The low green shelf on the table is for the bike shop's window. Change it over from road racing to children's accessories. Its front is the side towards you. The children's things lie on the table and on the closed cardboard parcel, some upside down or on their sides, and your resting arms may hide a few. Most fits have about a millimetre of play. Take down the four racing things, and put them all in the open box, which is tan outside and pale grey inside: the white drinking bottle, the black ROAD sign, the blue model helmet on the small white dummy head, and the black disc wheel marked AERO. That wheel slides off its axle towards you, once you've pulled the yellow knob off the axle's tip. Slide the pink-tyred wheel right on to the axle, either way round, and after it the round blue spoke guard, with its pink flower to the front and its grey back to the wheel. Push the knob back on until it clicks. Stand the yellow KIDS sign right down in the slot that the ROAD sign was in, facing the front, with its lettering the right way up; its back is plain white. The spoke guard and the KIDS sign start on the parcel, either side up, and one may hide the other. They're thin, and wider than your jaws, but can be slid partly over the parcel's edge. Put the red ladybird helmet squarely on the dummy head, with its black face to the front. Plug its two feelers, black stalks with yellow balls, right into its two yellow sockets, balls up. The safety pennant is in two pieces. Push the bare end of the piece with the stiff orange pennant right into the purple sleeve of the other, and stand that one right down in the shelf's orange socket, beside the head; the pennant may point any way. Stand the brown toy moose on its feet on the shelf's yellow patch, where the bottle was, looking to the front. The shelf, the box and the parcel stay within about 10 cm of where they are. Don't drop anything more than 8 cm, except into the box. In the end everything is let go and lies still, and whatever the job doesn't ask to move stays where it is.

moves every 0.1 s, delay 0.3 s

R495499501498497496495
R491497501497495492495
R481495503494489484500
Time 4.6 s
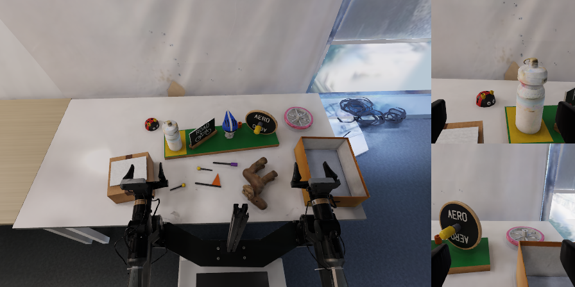C557 R585685349500499600600494500099 L434687348491503600600502509099

R475491504492485478500
R468490506491481472500
R465490506491479470500
R462491507492477468500
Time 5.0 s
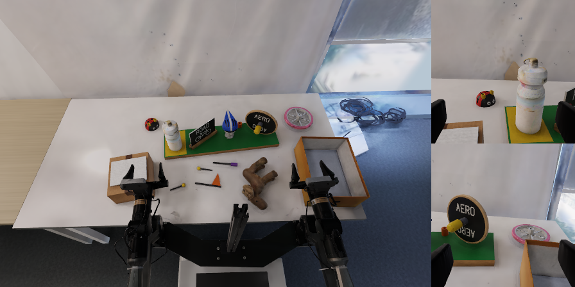C557 R578684350488508599597479514096 L434687348491503600600502509099

R461492508492476468500
R460493510494476468500
R459494511495476468500
R457495513497476467500
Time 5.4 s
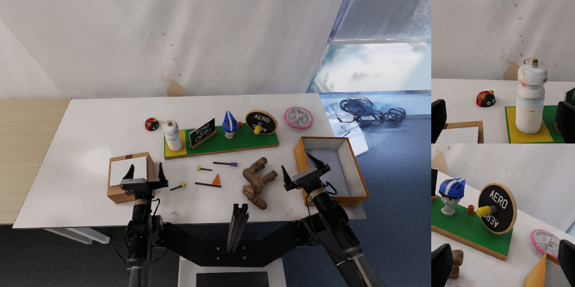C557 R564682352468526591577452541096 L434687348491503600600502509099

R455496513499475467500
R452497514501476468500
R451498515503476468500
R450498517507477468500
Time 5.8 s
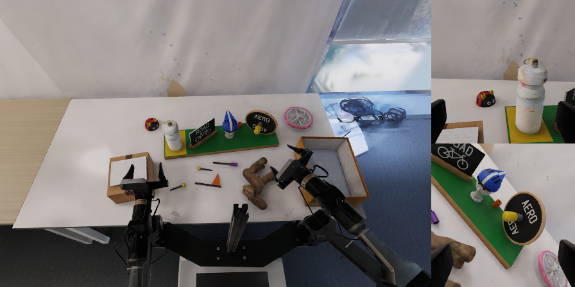C557 R550682355457544579540431560096 L434687348491503600600502509099

R449498517510477468500
R448499518513478469500
R447500519515478469500
R446502519517479470500
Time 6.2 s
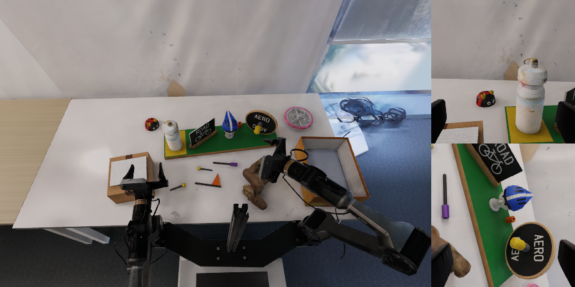C557 R535682359454554570502422562096 L434687348491503600600502509099

R446501519519479471500
R445502519521479472500
R445502520522479472500
R445502520523480472500
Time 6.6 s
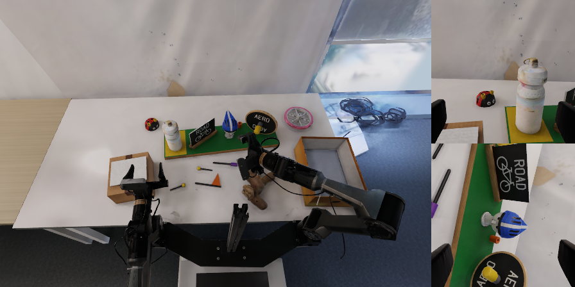C557 R515685365456558569456420541096 L434687348491503600600502509099

R445502520524480473500
R445503519525481474500
R445503519526481474500
R445503518526481474500
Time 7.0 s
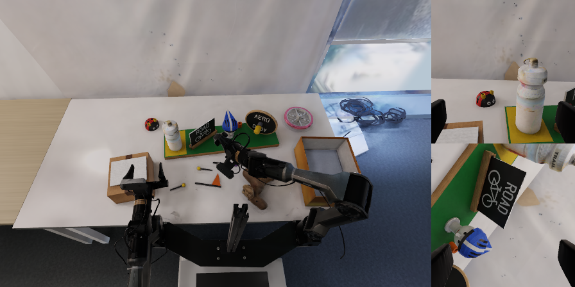C557 R496687371457554572427432508096 L434687348491503600600502509099

R444503518527481474500
R444503519528481475500
R444504519528481476500
R449504520526483478500
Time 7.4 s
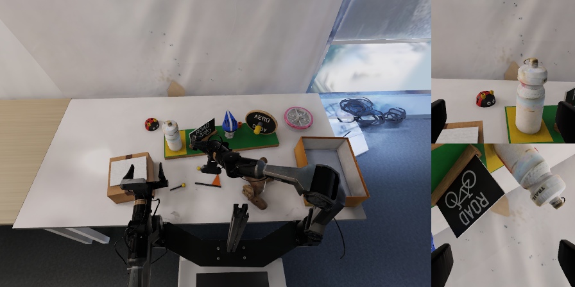C557 R480689376454548575415453477096 L434687348491503600600502509099

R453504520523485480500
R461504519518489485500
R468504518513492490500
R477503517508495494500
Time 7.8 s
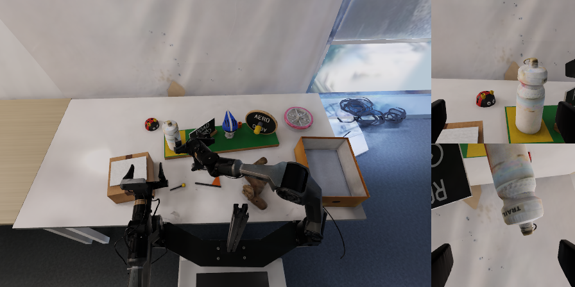C557 R463693383450539577414485451096 L434687348491503600600502509099

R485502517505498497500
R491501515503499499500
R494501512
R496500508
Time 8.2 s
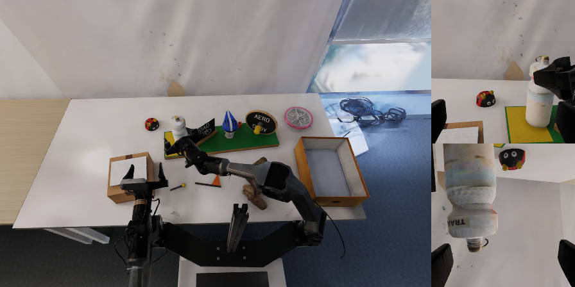C557 R454695388447535577417498444096 L434687348491503600600502509099

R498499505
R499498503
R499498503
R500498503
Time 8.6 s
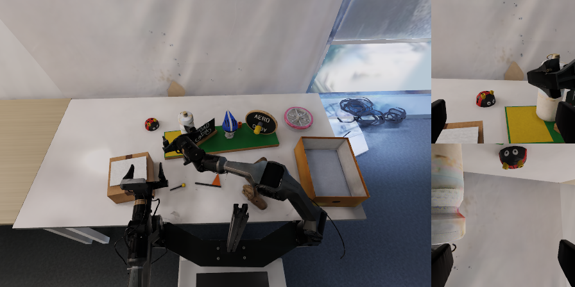C557 R452696390446535577418498443096 L434687348491503600600502509099

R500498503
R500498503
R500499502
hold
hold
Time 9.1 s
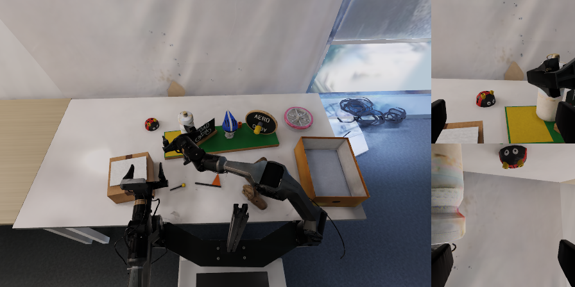C557 R452695391446534577418498443095 L434687348491503600600502509099

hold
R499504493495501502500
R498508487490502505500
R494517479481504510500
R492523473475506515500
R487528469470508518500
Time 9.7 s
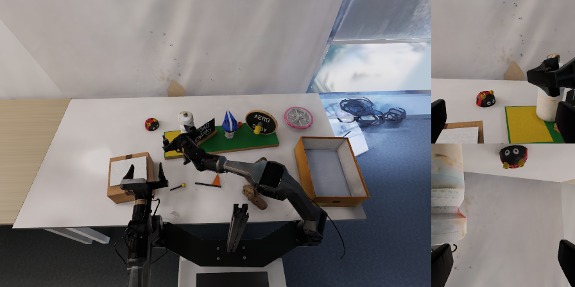C557 R453697390447536577417495445095 L434687348491503600600502509099

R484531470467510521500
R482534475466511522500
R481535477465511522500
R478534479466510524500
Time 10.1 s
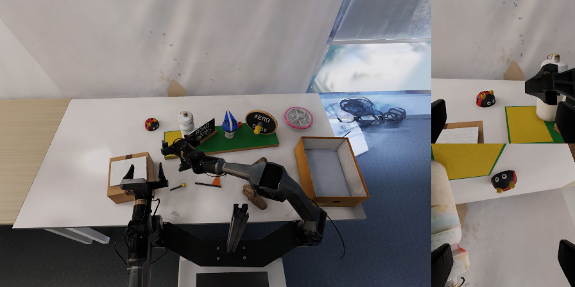C557 R450705383447549569415467459095 L434687348491503600600502509099

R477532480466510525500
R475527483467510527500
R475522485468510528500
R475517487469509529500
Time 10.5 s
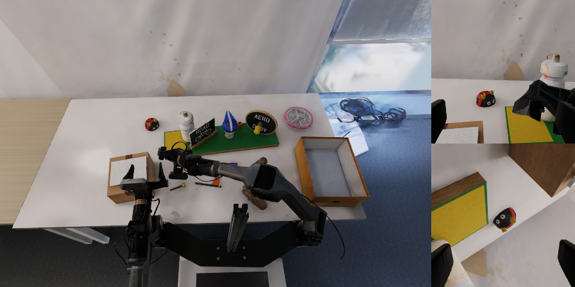C557 R442718374440560554426433491095 L434687348491503600600502509099

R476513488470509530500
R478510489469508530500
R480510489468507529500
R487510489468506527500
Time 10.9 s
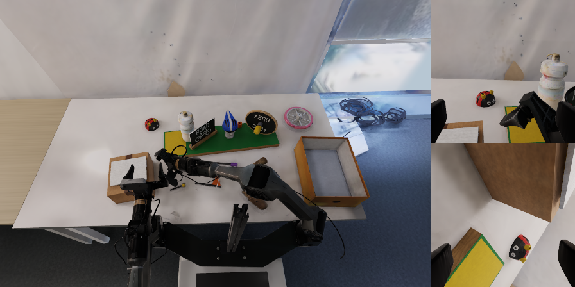C557 R435724371429556543447418520095 L434687348491503600600502509099

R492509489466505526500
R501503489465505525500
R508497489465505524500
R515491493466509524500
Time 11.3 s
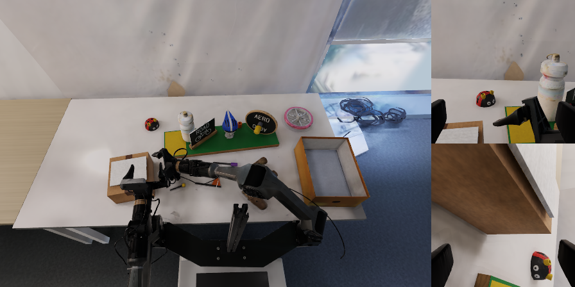C557 R430726368417545533476418552095 L434687348491503600600502509099

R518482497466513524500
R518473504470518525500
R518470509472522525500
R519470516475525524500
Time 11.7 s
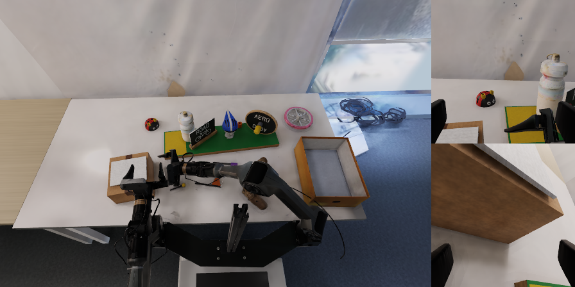C557 R434726366410534528504443582095 L434687348491503600600502509099

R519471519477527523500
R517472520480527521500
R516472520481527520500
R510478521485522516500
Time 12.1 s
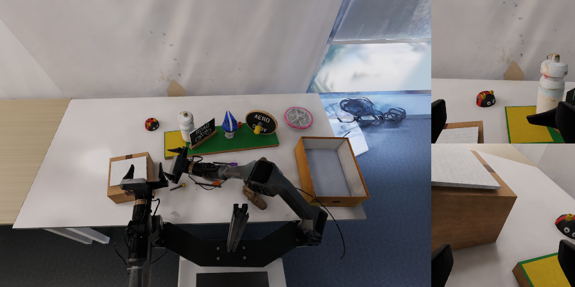C557 R440719372413523544537470588095 L434687348491503600600502509099

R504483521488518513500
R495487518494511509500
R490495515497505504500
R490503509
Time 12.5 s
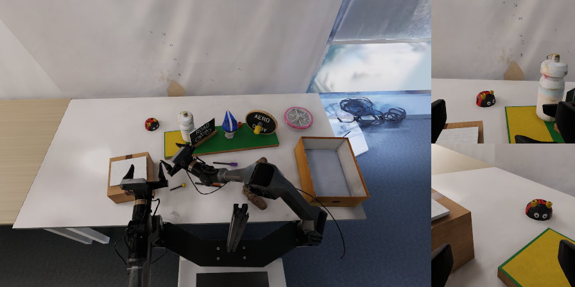C557 R443711381425517564564497577095 L434687348491503600600502509099

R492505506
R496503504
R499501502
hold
